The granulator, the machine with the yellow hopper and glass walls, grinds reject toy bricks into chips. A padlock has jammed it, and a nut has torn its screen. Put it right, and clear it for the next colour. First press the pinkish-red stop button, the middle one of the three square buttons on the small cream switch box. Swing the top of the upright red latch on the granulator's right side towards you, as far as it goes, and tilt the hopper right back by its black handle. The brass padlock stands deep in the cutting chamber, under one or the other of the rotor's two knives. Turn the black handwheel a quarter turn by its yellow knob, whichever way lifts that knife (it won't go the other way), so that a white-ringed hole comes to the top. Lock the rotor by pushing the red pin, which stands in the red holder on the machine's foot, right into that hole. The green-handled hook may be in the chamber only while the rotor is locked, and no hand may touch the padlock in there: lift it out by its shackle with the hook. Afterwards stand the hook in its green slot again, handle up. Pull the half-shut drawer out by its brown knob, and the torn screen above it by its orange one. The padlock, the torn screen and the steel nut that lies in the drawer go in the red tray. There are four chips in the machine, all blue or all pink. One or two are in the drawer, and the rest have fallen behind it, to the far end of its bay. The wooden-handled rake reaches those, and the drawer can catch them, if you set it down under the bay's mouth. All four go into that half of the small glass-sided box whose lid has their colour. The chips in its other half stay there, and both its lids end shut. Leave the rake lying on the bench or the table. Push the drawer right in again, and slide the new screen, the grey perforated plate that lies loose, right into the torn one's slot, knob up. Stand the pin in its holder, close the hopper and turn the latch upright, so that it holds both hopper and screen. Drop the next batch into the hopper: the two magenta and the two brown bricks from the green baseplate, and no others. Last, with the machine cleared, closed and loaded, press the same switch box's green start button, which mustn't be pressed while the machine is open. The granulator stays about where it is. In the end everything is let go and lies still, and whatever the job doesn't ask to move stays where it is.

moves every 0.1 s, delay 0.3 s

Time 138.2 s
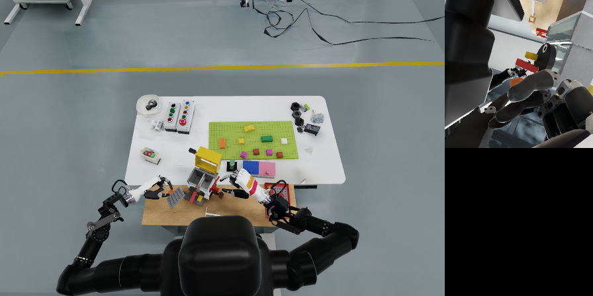C564 R501718312404495472488419558034e607717265 L448744315596502471527531591024e379719235

R481494494 L541461490485506475490
R489497496e488517490 L539463491485505475490
R496497497e491517484 L538465491485505475490
L534469493485505474490
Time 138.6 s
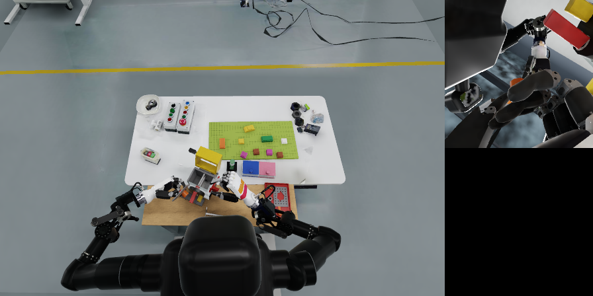C564 R492711308406482470500415553035e598731264 L463728311587462469546540580024e381723239

L531471494485505474490
L523478496485505475490
Re492513484 L516483497486504477490
Re490516481 L508490501490502483490
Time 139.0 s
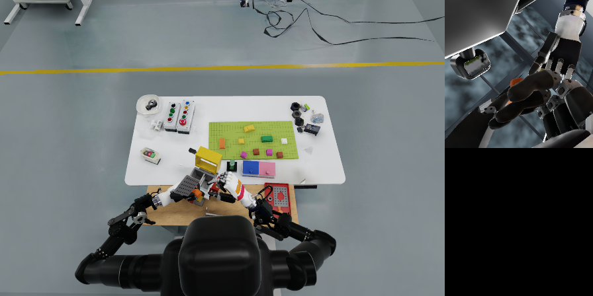C564 R490711307406481470500415553035e595735261 L477716308565428478564538567024e387733243

R502499502 L504495501493502488490
L501498501497501494490
Re495506492
Re495507491
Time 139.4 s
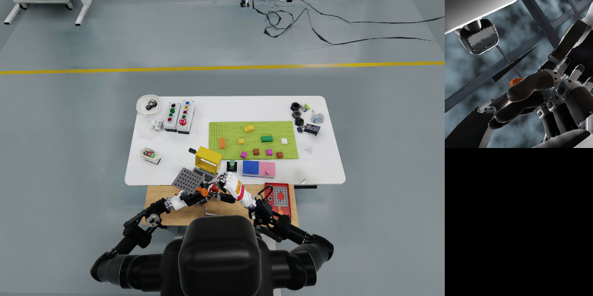C564 R490711307407481470500415553035e593738257 L483710307542410490577529557024e394742244

hold
hold
hold
hold
